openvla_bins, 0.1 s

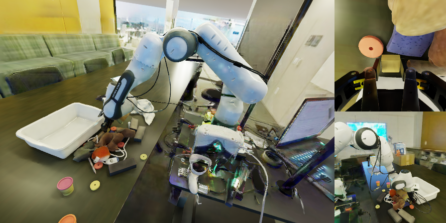R -392 115 873, -39 76 52, -15 51 -85, 40. Camera 634, 15 -84 -53

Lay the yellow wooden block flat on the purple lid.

128 128 128 128 128 128 116
